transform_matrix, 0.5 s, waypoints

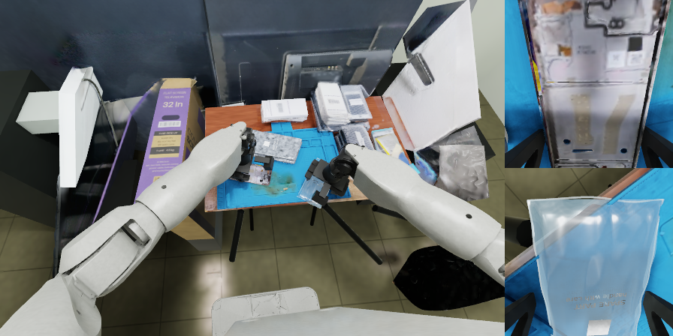R 485 -221 21, 8 11 -99, 59 79 13, 89. L 575 40 15, 1 0 -100, -95 31 -1, 78. Base. Head -7 62. Camera 167 54 808, 46 -5 -89, -12 -99 0
right matrix: -0.799 0.595 0.084 0.485 0.601 0.793 0.105 -0.221 -0.004 0.135 -0.991 0.021; gripper: 0.089
left matrix: -0.315 -0.949 0.009 0.575 -0.949 0.315 0.002 0.040 -0.005 -0.007 -1.000 0.015; gripper: 0.078
base: 0.000 0.000 0.000
head: -0.122 1.087

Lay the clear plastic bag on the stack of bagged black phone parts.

right matrix: -0.799 0.598 0.061 0.491 0.601 0.796 0.077 -0.212 -0.002 0.098 -0.995 0.019; gripper: 0.090
left matrix: -0.315 -0.949 0.001 0.575 -0.949 0.315 0.004 0.040 -0.004 0.001 -1.000 0.016; gripper: 0.090
base: 0.000 0.000 -0.002
